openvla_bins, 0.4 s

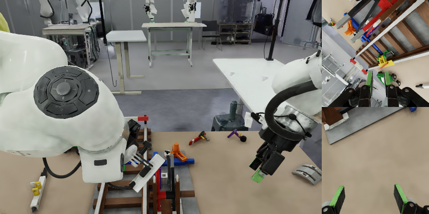R 268 198 687, -51 82 27, 28 -13 95, 83. L -93 114 594, 7 39 92, -62 74 -27, 20. Camera 557, -1 -90 -43

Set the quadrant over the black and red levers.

171 125 147 111 165 105 255 106 122 133 112 111 74 61
